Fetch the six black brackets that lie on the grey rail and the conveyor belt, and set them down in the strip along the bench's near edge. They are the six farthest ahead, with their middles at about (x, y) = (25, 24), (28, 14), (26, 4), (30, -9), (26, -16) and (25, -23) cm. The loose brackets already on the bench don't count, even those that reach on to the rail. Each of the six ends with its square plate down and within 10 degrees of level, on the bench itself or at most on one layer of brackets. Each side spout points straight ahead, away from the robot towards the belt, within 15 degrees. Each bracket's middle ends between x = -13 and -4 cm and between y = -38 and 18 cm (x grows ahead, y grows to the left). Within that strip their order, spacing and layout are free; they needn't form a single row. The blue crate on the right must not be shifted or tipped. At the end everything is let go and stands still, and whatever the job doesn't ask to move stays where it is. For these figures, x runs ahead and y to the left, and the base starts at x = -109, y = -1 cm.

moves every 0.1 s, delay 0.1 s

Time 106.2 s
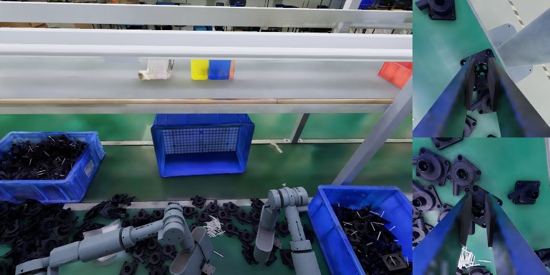C540 R556695317506599489451493413016e570648247 L506695294531589465453483414016e400637289 E500539

R516502457492529496490e486498475
R514501460493525495490e487497477
R511500466493521496490e489497482
R508500472494517497490e492497486
R506500480496512497490e494498489
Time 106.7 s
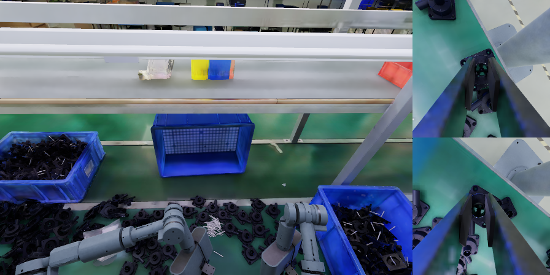C540 R563695297505596473417489445016e564647236 L506695294531589465453483414016e400637289 E500539

R504500489498507498490e497499494
R501500496e499500497
hold
hold
hold
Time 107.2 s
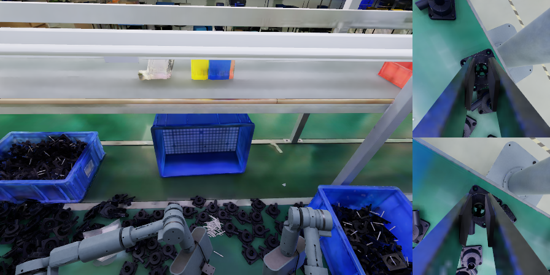C540 R564695294505595471414490451016e563647234 L506695294531589465453483414016e401638288 E500539

hold
R500505500500506498490 L499506500502505498490
R501511500501512497490 L499511500504510496490
R500513499501513497490e503501496 L498513501504511496490e505510484
R500513498500514496490e504501497 L498513501504511496490e509513479
R502513499500514496490 L501512499504511495490
R501513499500513497490 L499513499504511496490
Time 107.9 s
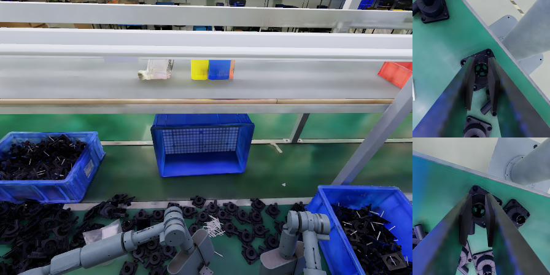C540 R565701294504596471403497475016e562646232 L506702295532589466434495425016e402641283 E500539

R500512499500510497490 L499512500503509497490e508509484
R499511499500508498490 L500510500502507498490e512512478
R499508499500504499490 L502507498
R500505499e492497499 L501505499
R500502500500500500519e493497499 L500503500500500500520e506506487
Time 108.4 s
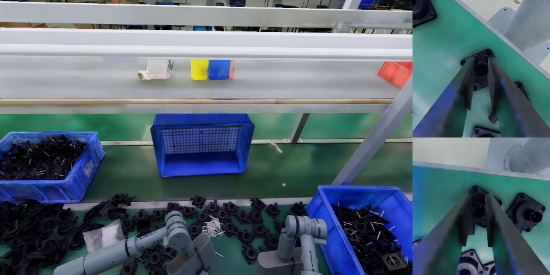C540 R565706294504596471401500486016e559645231 L505707295531589466426499432016e405643278 E500539

R499500499500500501519 L500501500500500500520e506506487
R500500500500500500511 L502499498500499499511
hold
hold
hold
